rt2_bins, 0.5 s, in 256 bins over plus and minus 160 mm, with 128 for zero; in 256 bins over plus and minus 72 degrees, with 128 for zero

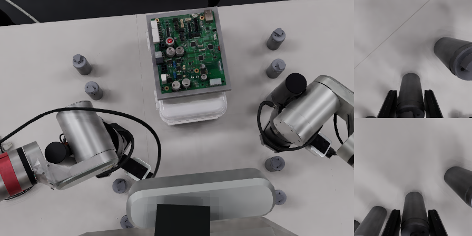R 248 -253 53, 0 0 -100, -78 62 0, 34. L 232 133 52, 0 -1 -100, -80 61 0, 34. Camera 134 -9 944, 18 -2 -98, -10 -99 0

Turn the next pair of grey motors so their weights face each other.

0 128 128 127 128 128 121 177 128 128 127 128 128 134 178
